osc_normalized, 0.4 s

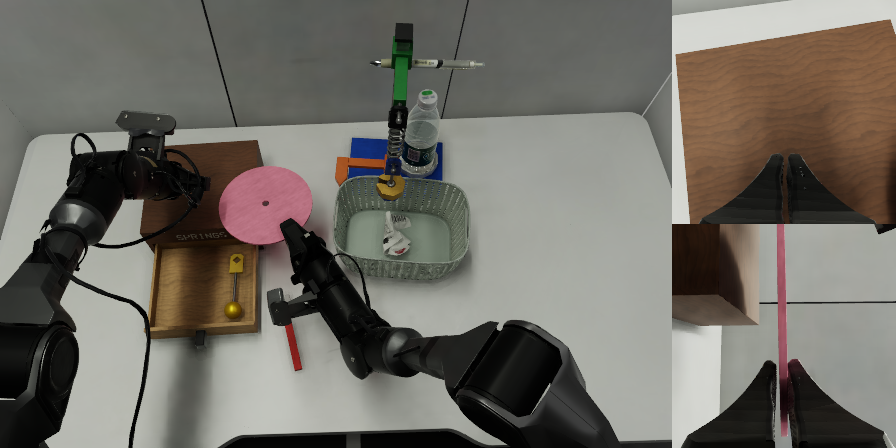R 416 89 131, 86 50 -6, 6 2 100, 3. L 503 263 143, 52 -8 -85, -15 -99 1, 0. Camera 11 6 880, 48 2 -88, -2 -100 -3

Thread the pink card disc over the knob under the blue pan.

[-0.260, -0.249, 0.011, -0.030, 0.072, -0.111, 1.00, 0.000, 0.000, 0.000, 0.000, 0.000, 0.000, 1.00]
